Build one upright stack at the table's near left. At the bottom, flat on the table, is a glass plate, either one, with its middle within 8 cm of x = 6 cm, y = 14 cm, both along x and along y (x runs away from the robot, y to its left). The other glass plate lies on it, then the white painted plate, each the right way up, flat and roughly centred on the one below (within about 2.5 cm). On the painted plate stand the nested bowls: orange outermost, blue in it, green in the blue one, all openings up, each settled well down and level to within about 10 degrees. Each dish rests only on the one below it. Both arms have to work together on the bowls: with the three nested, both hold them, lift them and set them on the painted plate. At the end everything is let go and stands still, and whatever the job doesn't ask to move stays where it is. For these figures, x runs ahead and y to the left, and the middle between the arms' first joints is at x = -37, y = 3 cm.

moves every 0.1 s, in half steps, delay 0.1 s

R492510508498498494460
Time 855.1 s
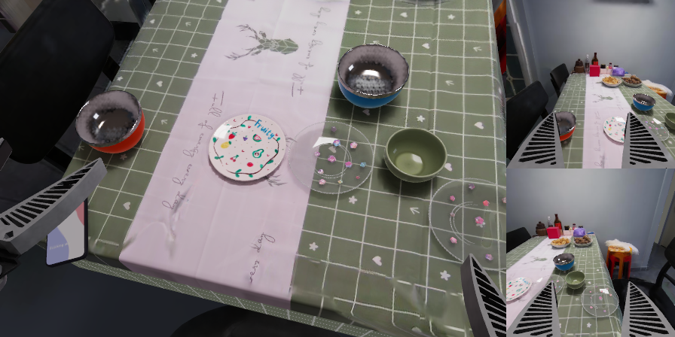C561 R554583270524538589596503473119e493530121 L435576306528532590596496471119e387529148

R481520515497494490460
R468530527497490482460
R462538535498488476460
R457542539497486474460
R457542541497484472472
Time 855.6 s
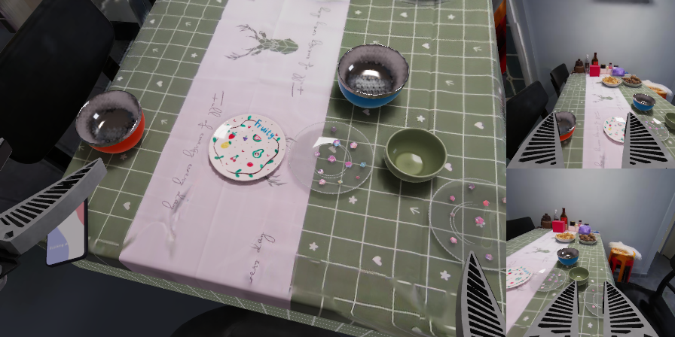C561 R547590275523538590597488480035e498535121 L435576306528532590596496471119e387529148

R457542541496484470489
R458542542496484468500
R459544542496484468500
R459546542496484468500
R459546542496484468500
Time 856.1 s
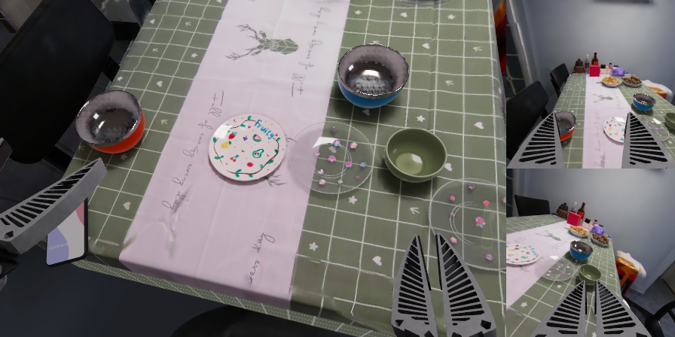C561 R536601285520536591592462495015e506546125 L435576306528532590596496471119e387529148

R461546541495484466500
R464546543495484466500
R464546543495482466500
R466544544495482464500
R466544544495484464500
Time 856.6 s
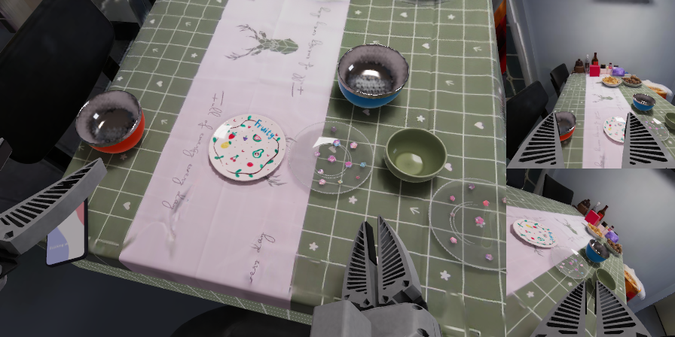C561 R526613295516535592576436510015e512556133 L435576306528532590596496471119e387529148

R469540539495484464500
R474538536495482464500
R481530530495482464500
R484526527493482465500
R489522522493482465500
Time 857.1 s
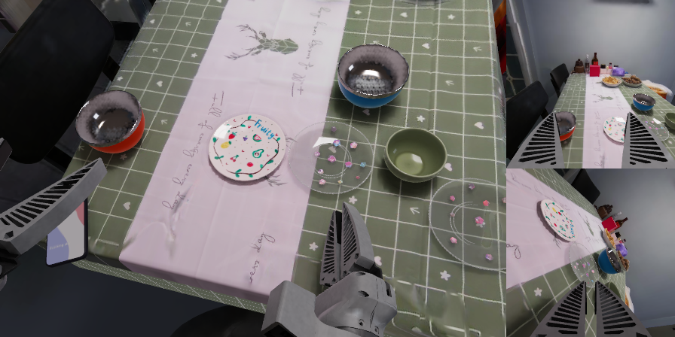C561 R518622303513535593550417524015e518565143 L435576306528532590596496471119e387529148

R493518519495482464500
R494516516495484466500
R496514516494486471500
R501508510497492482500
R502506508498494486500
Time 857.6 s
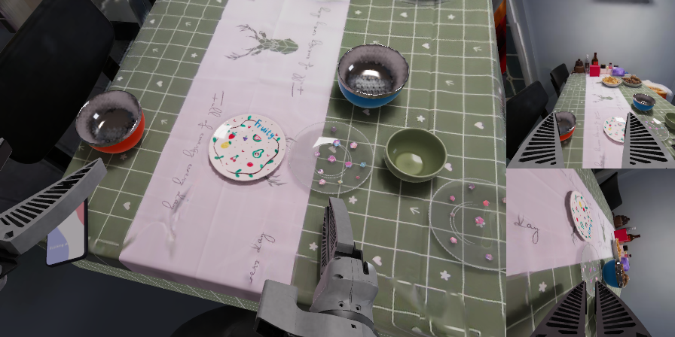C561 R516626307510536593522408533015e524568148 L435576306528532590596496471119e387529148

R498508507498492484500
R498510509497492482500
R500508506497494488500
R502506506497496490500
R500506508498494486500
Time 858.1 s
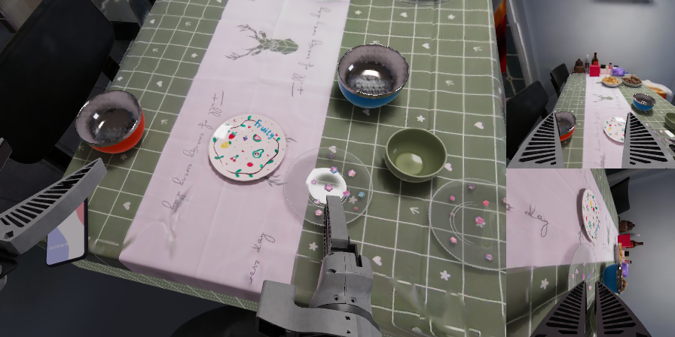C561 R516628308509537593509407536015e527570150 L435576306528532590596496471119e387529148

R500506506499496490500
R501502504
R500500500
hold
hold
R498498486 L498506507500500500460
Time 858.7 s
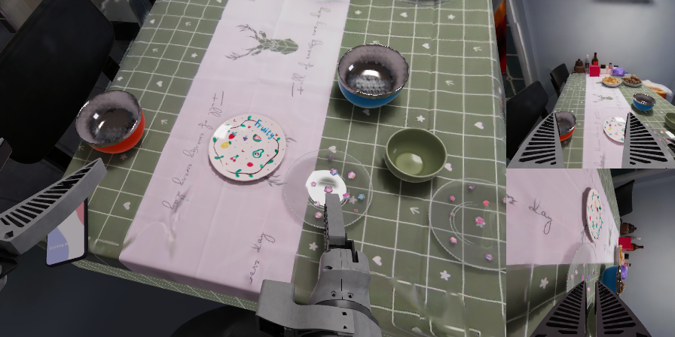C561 R515629309508537593504407537015e528570151 L435576306528532590596496471119e387529148

R497496472 L497510511499502502460
R492496448 L496518518497502503460
R491496434498498501500 L497518519496504501460
R489512437 L497520526498504501463
R492524448 L497524528497504503487
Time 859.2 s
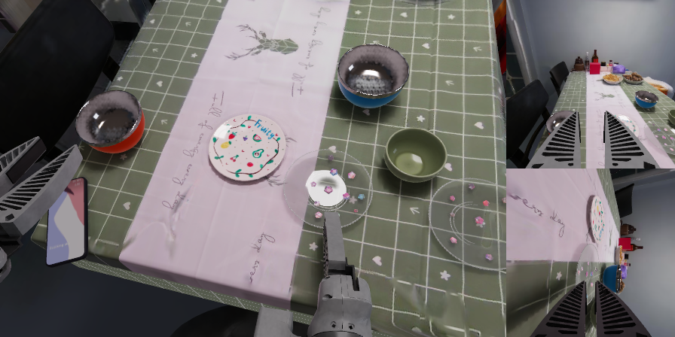C561 R514628300508537593503407537015e528566145 L433579309529534589595498470036e386535151

R498534484 L498528530497504503500
R502540514 L496526532497506503500
R501522535 L496528532497506503500
R500506537 L496526532497506503500
R500502529 L496528532495506503500
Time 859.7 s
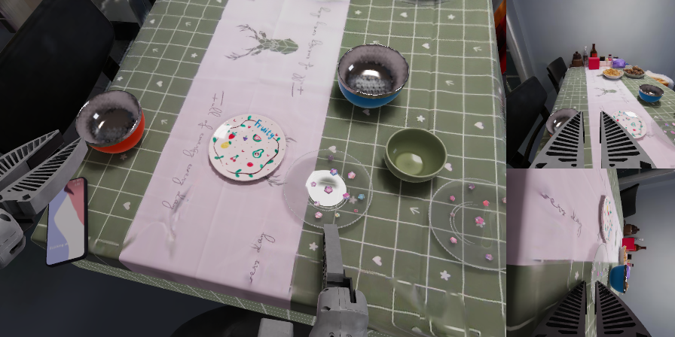C561 R514634300508537592503407537015e527567145 L431586317531538587594500467029e383545160

R499502521 L496528532495506503500
R499502513500500500485 L496528532497506503500
R497502505500500500485 L496528532497506505500e475526546
L496528532495506505500e474524548
L494528533495504505500
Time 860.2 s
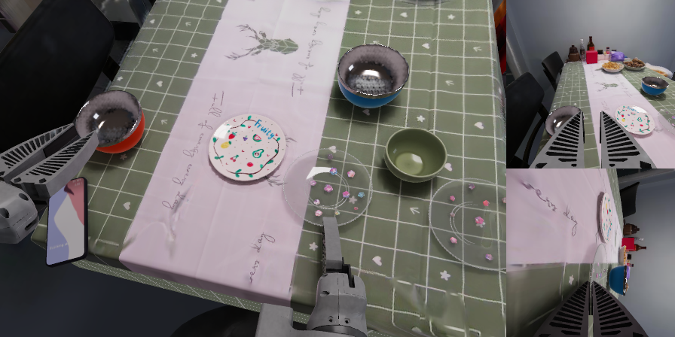C561 R514634303508537592503407537002e527568148 L430593324533543584593502462029e379553170

R494486500 L496528532495504503500
R491474498500498500498 L498528530495506503500
R475462492501490502498 L497526528495506505500
R460462484500482500498 L497526528495506505500
R445468480500476500498 L497524526495506505500
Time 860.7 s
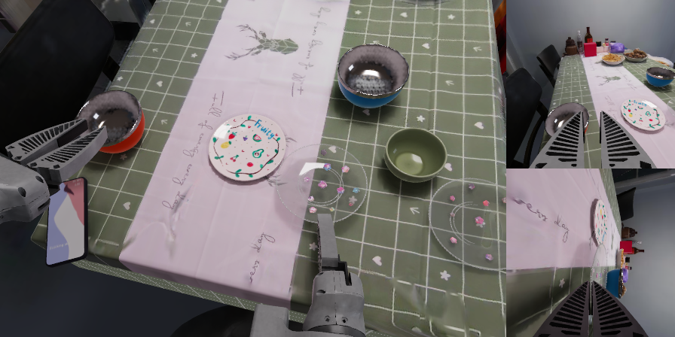C561 R511629303504537593501407537002e529567146 L428601332535548581591505459029e375558181

R440474479500474500498 L496522524495506505500
R436484478498472501498 L499520519495506503500
R434490476498470501498 L498518517495506503500
R434494478500470500498 L500516515495506505500
R437496482500470500498 L500514515495506505500
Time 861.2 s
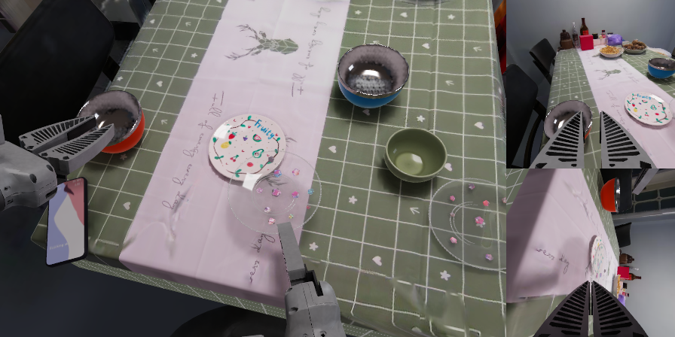C561 R495625297482538591493408537002e540564144 L428606337536552577589507454029e371559190

R436500486502468499498 L501514512495506505500
R439502487502468499498 L502512508495506503500
R463504493500478500498 L503508503497506503500
R470508498501476502498 L501508504497504503500
R468516498501470502498 L500510506495504503500
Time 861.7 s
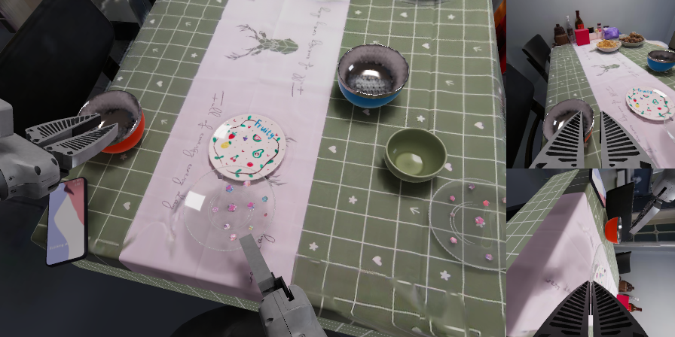C561 R481626293461538584484408535002e549564149 L427609339537556574586509450029e368559197

R484510502502478499498 L501506504
R494508508502478499498 L503506503497504503500
R494512508502472499498 L503510503497504503500
R501514512502472499498 L505512505495506503500
R504512514502476499498 L503510505495506503500
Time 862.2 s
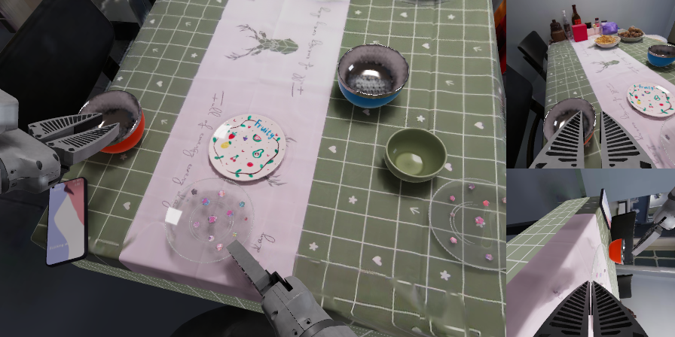C561 R477631293442538572477408530002e558565158 L427610340538560571584510447029e367559201

R503504510502486499498 L503506503
R502502506501492502498 L504506501
R499504502501494502498 L506508498496502501500
R499508502 L506508500
R497506503501496502498 L504506501498504501500
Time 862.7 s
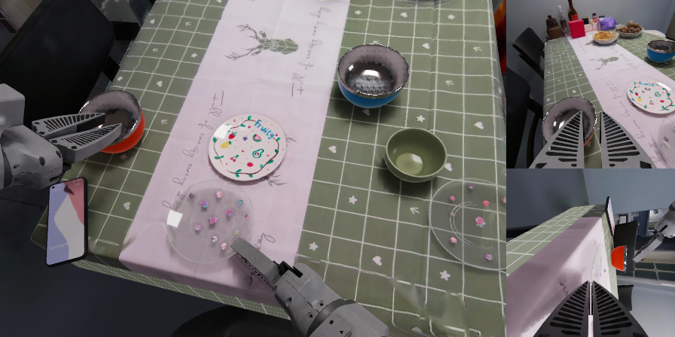C561 R478633295436538566473408527002e562565166 L427612341538562569583510445029e365558205

R496506501 L504508501497504503500
R498504501 L505508503497504503500
R496502499 L504506501
L502504499
L503504497
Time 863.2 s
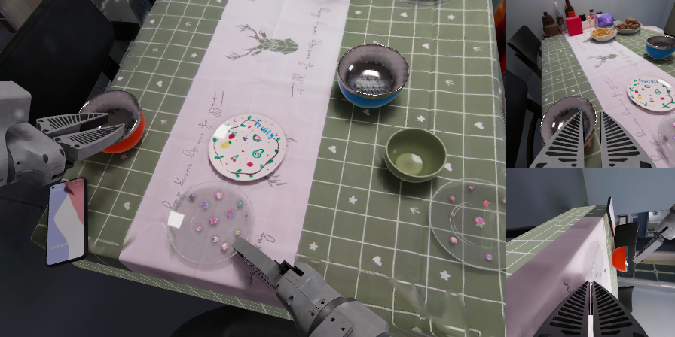C561 R478635295435538566474407527002e561566167 L428613342538564567582511443029e364558208

L503504497
L503502497
L503502497
L503502497
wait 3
R500500500500500500514 L505512505
R500500500500500500511 L509524510
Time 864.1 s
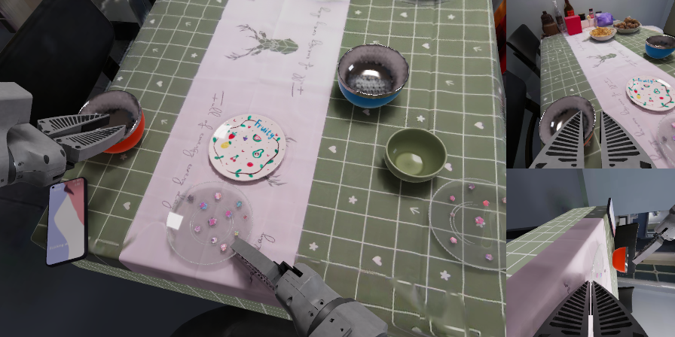C561 R477635295434538565474407527003e561566167 L428614342539564566581510443029e364558209

R509498494500500500509 L510528520
R517496485 L507530525
R525492477 L504526522
R530488471 L501522520
R535488470500504500500 L500514516
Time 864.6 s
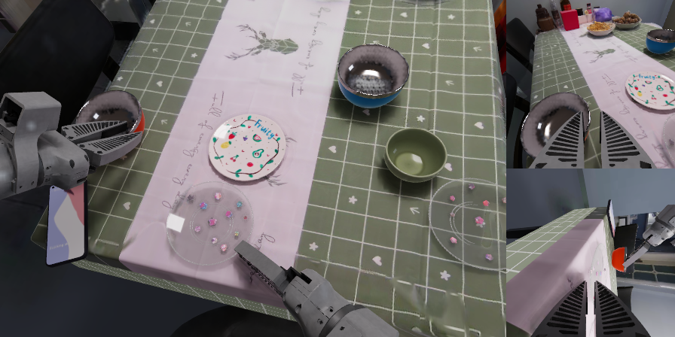C561 R480633292434537565473407526012e564564165 L432622344539565565581509442029e366560212

R540488471498506501500 L497508513
R547490475498512501500 L494502510502500501471
R553490480498518501500 L494498508502500501471
R553494482498520501500 L496496507502500501489
R551496482498520501500 L497496505502500501495
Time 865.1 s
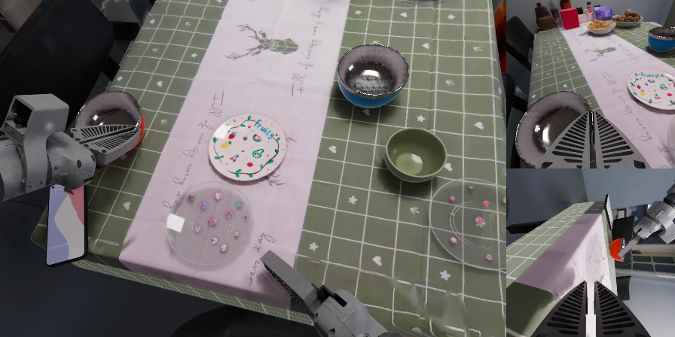C561 R491630287440537571476407528012e568556157 L432624345539564565581509442005e367561213

R554498484498520501500 L507488504502500501495
R554496485498522501500 L519480501502500501495
R554496485498522501500 L538476496500504500495
R554496485498522501500 L552476492500510500495
R556498485498524501500 L561478490500514500495
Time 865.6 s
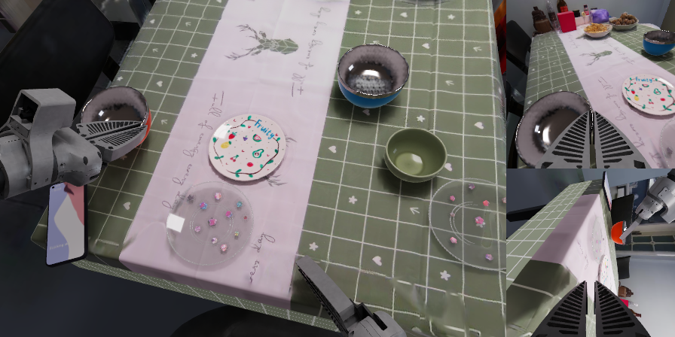C561 R504628285454537581481407532012e568550148 L438621345541564565580510440005e367561215

R554498485498524501500 L567482486500516500495
R555498487498524501500 L569484486500518500495
R555496489498524501500 L567484486500518500495
R557496489498524501500 L567484486502518499495
R557498489498524501500 L569486486502520499495
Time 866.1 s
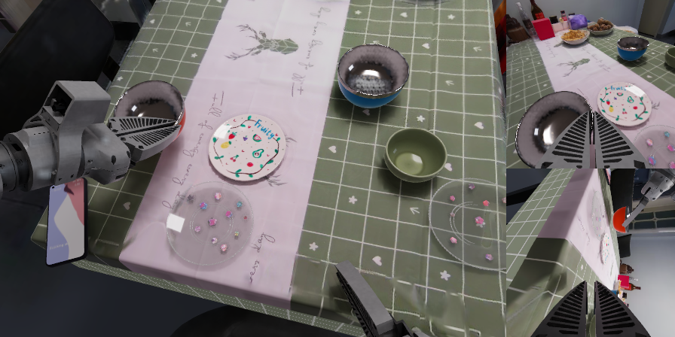C561 R518627282470537588487407535012e566545140 L455618341550564558570510429005e367561222

R557498489499526502500 L569486488502520499495
R558498491501526502500 L566486493502520501495
R558498491500526500500 L568486492502520501495
R560498492498526501500 L564486493502520499495
R558498493498526501500 L564488493502520499495
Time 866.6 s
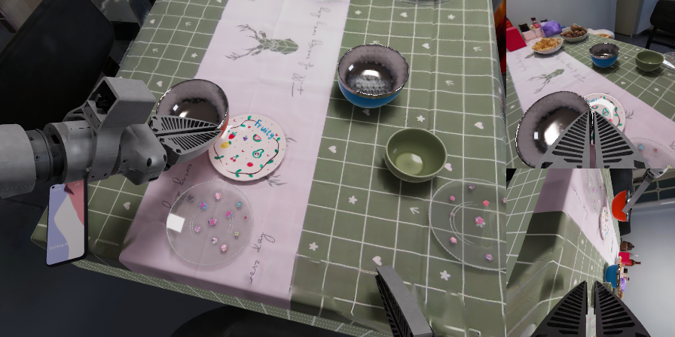C561 R531626281489537592495407537012e559544134 L473616336560564548556510418005e369560232

R558500493498526501500 L567488494502522499495
R552502494500526500500 L567488496502522501495
R546502494500526500500 L564488499502522501495
R540504495498526501500 L566490499504522499495
R539500500498528501500 L566490501504520499495
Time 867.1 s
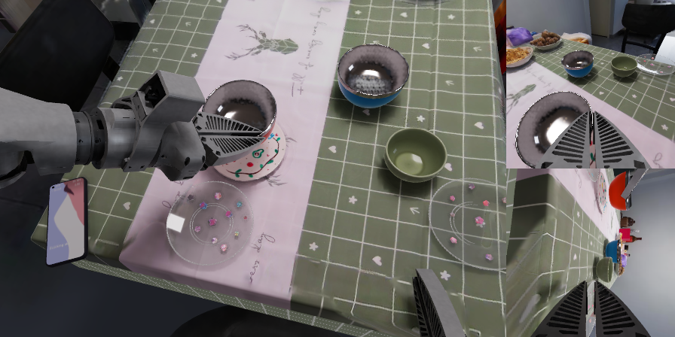C561 R543626279509537592503407537012e550547130 L491615332568565535538509408005e372558245

R535498501500528500500 L568494498502520499495
R532498502500526500500 L568492500504520499495
R529502500500526500500 L568494500504522499495
R527504501500526500500 L572496499502524499495
R525504501500526500500 L563500504502528499495
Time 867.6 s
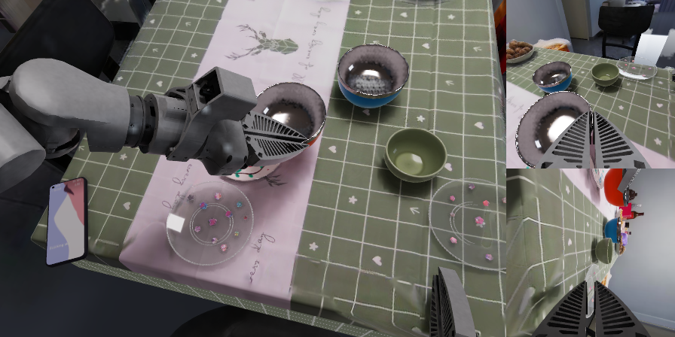C561 R550625279529537588511407536012e538553131 L508617328573565521519509402005e380557257

R523504502500524500500 L557502503503532497495
R523506500498522501500 L538506509504528499495
R521506501498522501500 L523506508504526499495
R519506503500520500500 L515508508504520499495
R518508504501518502500 L513514509502512499495
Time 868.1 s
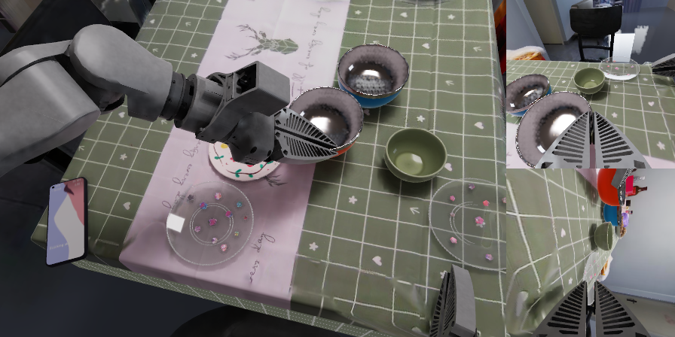C561 R554626280545537581517407533012e525559135 L517621327576565502495509401005e388552269

R515508502501516502500 L509514504
R513506501498516501500 L505510503
R508504500498510501500 L502504501501502498517
R506504498 L502502499501502498517
R505504497 L502500499500500500514
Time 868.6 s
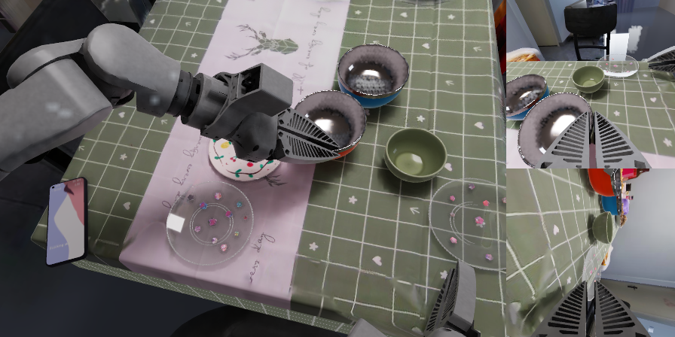C561 R556627281553537577521407531012e518563140 L518623328577564500491510401012e390552272

R505504497
R505504497
R505504497
R505504497
R503502497 L498486501
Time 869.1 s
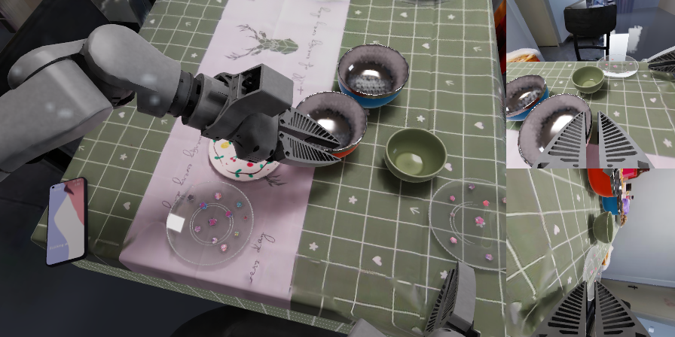C561 R556627281553537576521407531012e518563140 L519623327577564499491510401020e390551272

L494470500
L490454511
L492448515500498500500
L513456534499492498500
L533468547499490498500
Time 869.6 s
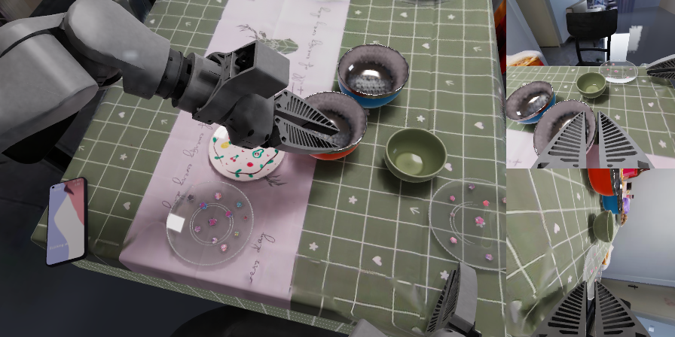C561 R556627281553538576521407531012e518563140 L518615330577564501492510401020e390550273

L548476555499488498500
L550482557500488500500
L547486552500488500510
L545488550502488499510
L538494542502486499506
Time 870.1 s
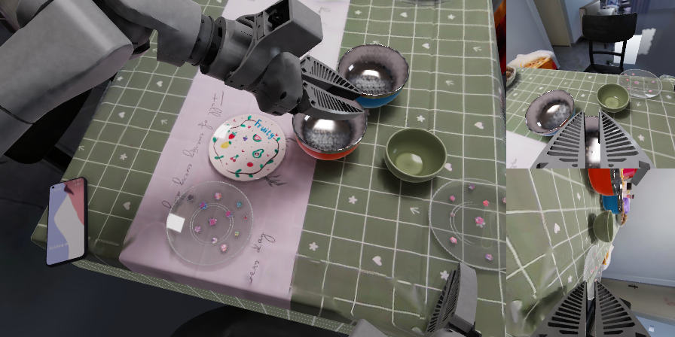C561 R556627281553538576521407531012e518563140 L528610342576564508502510401026e400549278

L534498534500486500500
L528502526500486500500
L524504520500486500500
L519506516500486500500
L514506515500488500500
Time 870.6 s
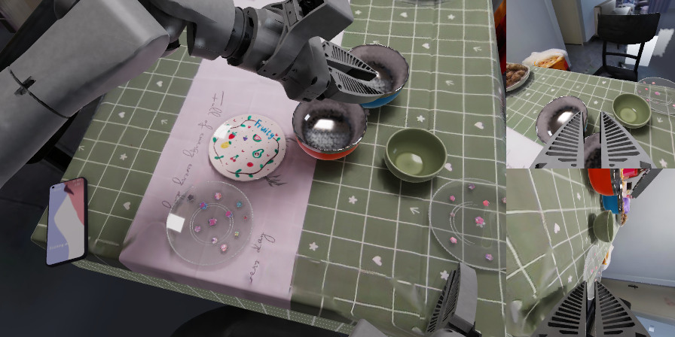C561 R556627281553538576521407531012e518563140 L535610349575564517514511402028e407549279

L508504508498492501500
L506506507498492501500
L505508511500492500500
L506508509500492500500
L506508507500492500500
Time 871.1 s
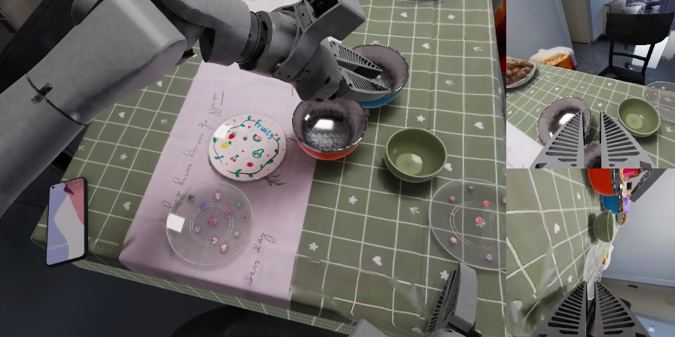C561 R556627281553538576521407531012e518563140 L538611351574564522520510403028e411551278

L505510505500494500500
L505510505500494500500
L502508506
L501506504
L497504505
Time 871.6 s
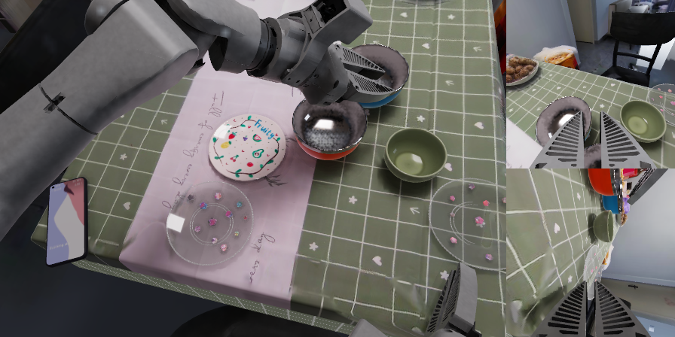C561 R556627281553538576521407531012e518563140 L539613352573564525524510403028e413553277

L497502505
L497500505
L497500505
hold
hold
hold
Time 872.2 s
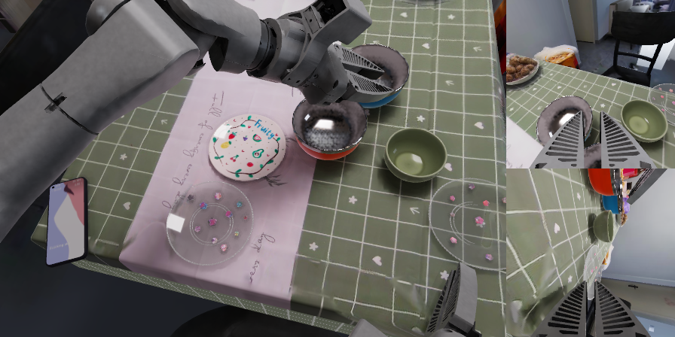C561 R556627281553538576521407531012e518563140 L539613352573564525525510404028e413553277

hold
R505514505 L505512503
R508526508 L512524507
R514528521 L523530508500498500500
R518526530 L527532507
R519514532 L526528503
R517504531 L521522503
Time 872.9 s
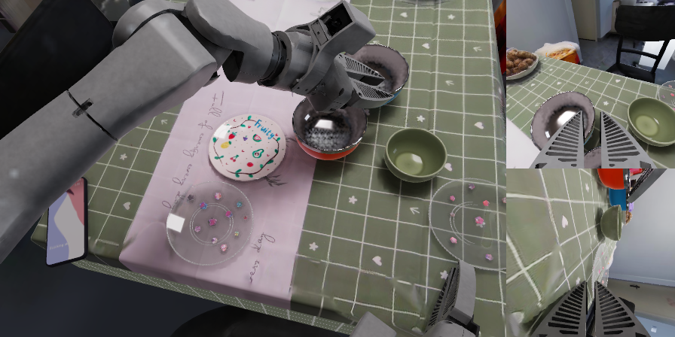C561 R560634283553538575522408532012e518566144 L542621355571565527527510404028e417552278

R513500525 L517514502
R510500520 L513510501
R504500514500500500487 L508504500502502499471
R502500508500500500487 L508498498502502499471
L506496498501502498489
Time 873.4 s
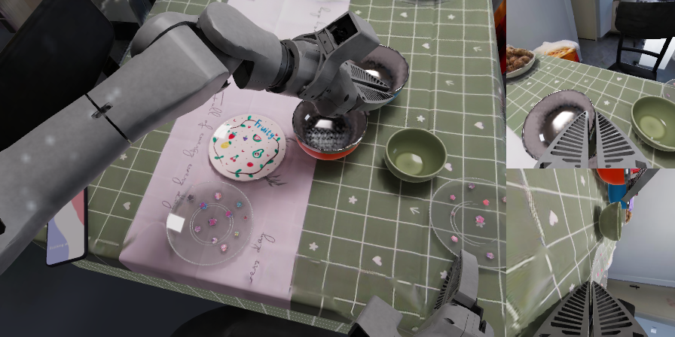C561 R562634288553538576521407531002e519568147 L544624356572565527526510404008e420552278

L505498497
L503498497
L503498497
L503498497
L503498497
R500482500 L501488498
R500464500 L501478498
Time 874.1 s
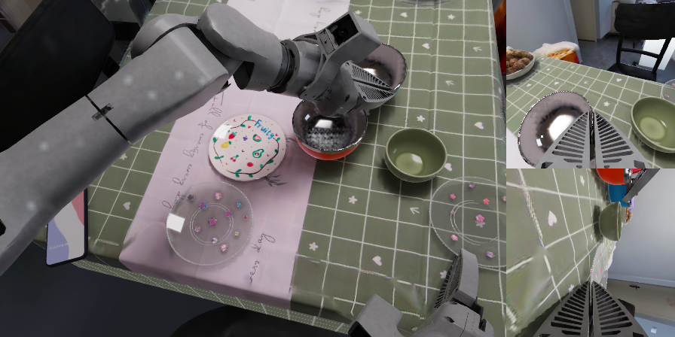C561 R562634288553538576522407531002e520568147 L544624356572564527526511404005e420552278

R499442498502492499498 L499474498
R498434494500486500498 L498470501
R494428493499482498498 L496462501
R486430493500480500498 L496458499
R467440492500478500498 L495458497
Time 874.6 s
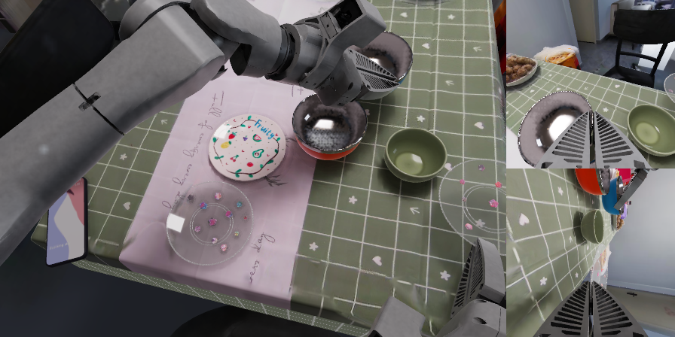C561 R562619288547538580519407533002e529563140 L545616355573564526525511404005e418552278

R448452493500476500498 L494458493
R434470495500474500498 L491458490
R431480496500474500498 L489460489
R424492496500474500498 L483468482
R425498497500474500498 L479476475
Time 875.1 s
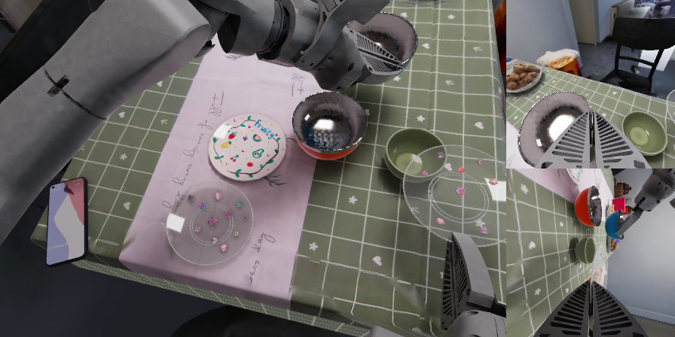C561 R549610287529537588511407536002e539555133 L543606353573563527526511404005e415551279

R423506498500474500498 L475484469
R421508498500472500498 L472488466
R421512498498472501498 L470492465
R423514498498472501498 L469496463
R423516500501472502498 L471502462
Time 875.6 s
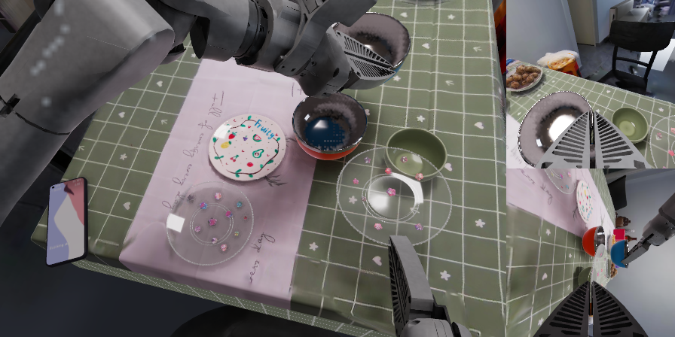C561 R529612287506538592502407538002e547551132 L536600345573563527526511404005e408555275

R424516502501470502498 L471504462
R424516504500470500498 L469506463
R427514507502472499498 L469508463
R425514508501472502498 L469510461
R428516509501472502498 L469510461
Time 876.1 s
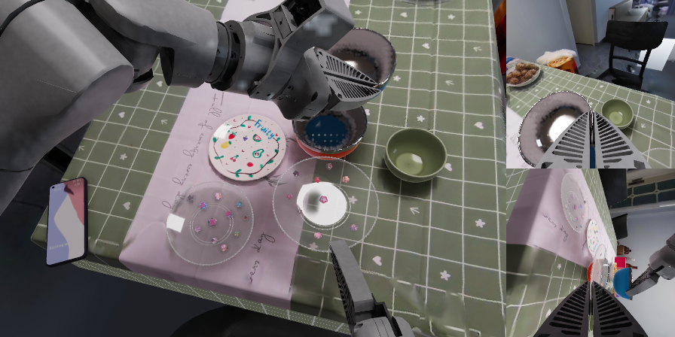C561 R512616288486538591494407537002e554551136 L530600338573563527526511404005e402558270

R428516509500472500498 L472516464
R428516509502472499498 L475520467
R428516511500472500498 L476524473
R431518512501474502498 L477526477
R431518514501472502498 L486530485
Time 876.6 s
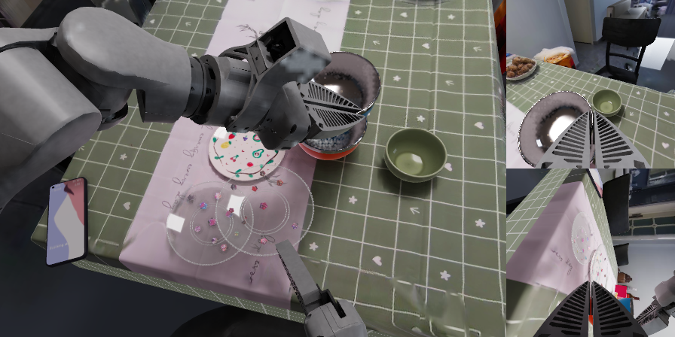C561 R494621290464538585485408535002e558556144 L524604330573564526525511404005e396561263

R431518514502472501498 L494530493
R443514517502468499498 L498530501
R449514520502464499498 L499530502
R468510521502468499498 L498528501
R480508518502472501498 L499524502
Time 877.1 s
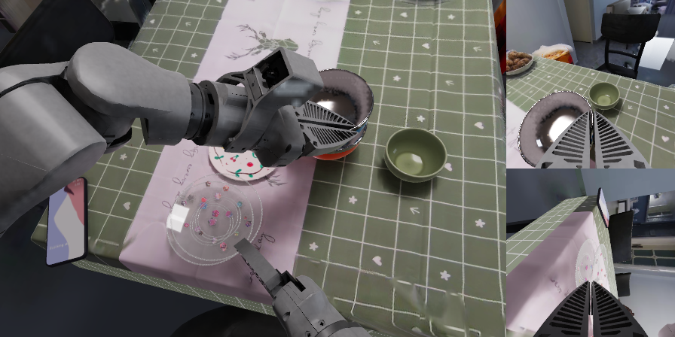C561 R480627292443538572476408530002e561562158 L523611328573564526525510404005e394563260

R487510512501482502498 L499520502
R489516507501490502498 L499518502
R490512503 L501514502
R494510502 L501512502
R492502502489500489514 L501508502501498502517
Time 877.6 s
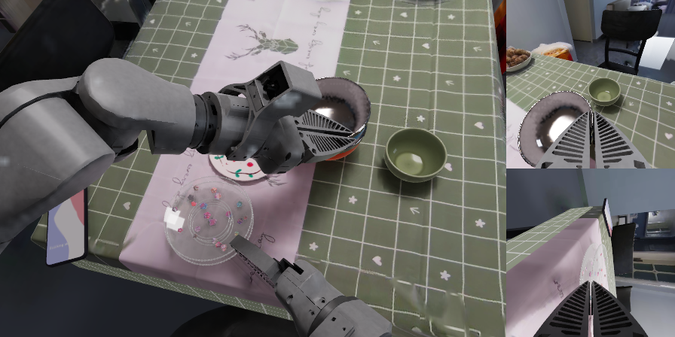C561 R478631295435538566473407527002e563565167 L523615328573564526525510404005e394564259

R488494503478498479512 L501504502501498502517
R493484506475500476510 L496492501500498500515
R501492502474500474500 L492478502
R509490494486500485500 L493470498500500500500
R515486486 L495468491
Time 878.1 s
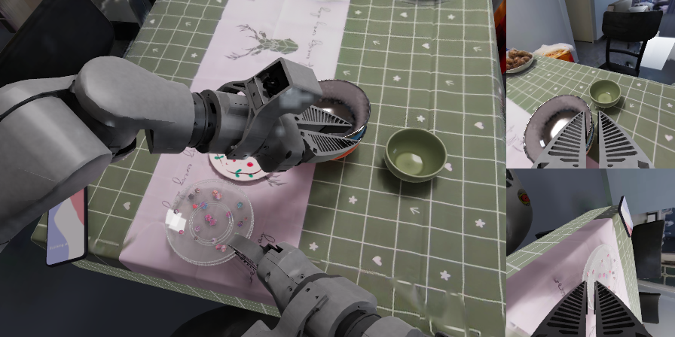C561 R477632294444561556457421543013e564565171 L523613328573563527526511404020e394564259

R533488468 L509474487498504501500
R538482455 L522482482496506501500
R537484490501504502500 L539496475496510501500
R531488529503508505500 L547506475498510501500
R526488559508512506500 L548510479498510501509
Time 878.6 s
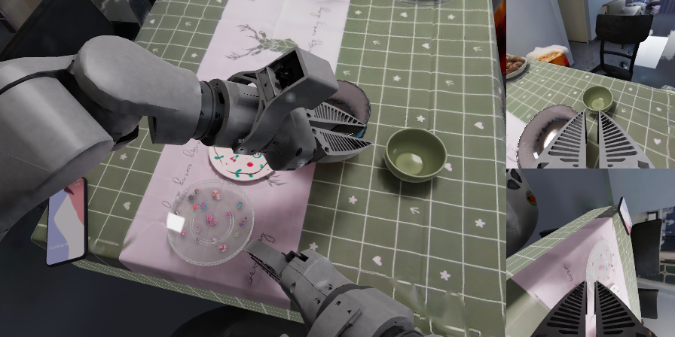C561 R485627291445561557457421543013e569561167 L528609324573564522521510403020e396562262

R522490567508512506500 L545508484498510499509
R518492566510514506500 L538508488498512499506
R514494560510514508500 L534510489500512500500
R507498548508514508500 L528508490500512500500
R507500542508514508500 L525506491498512499500
